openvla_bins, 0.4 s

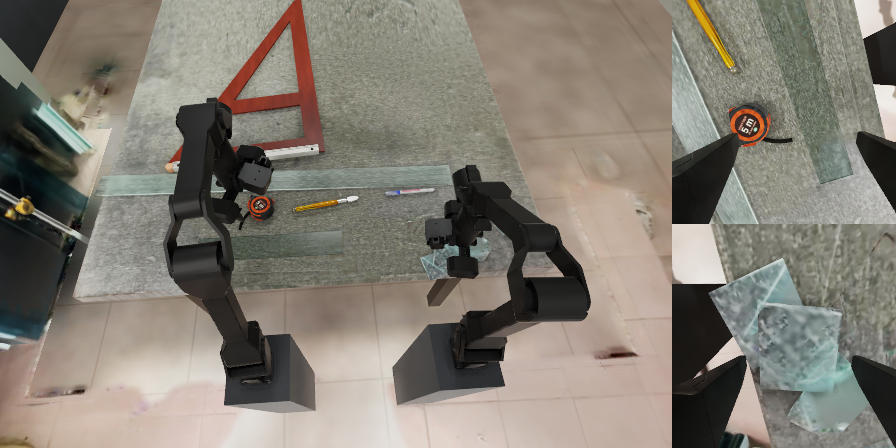R 286 66 885, 2 48 88, 10 -87 48, 79. L -199 -51 819, 15 51 85, -27 84 -46, 86. Camera 848, -2 -48 -88

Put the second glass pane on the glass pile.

129 134 139 128 128 128 237 128 128 128 128 128 128 255
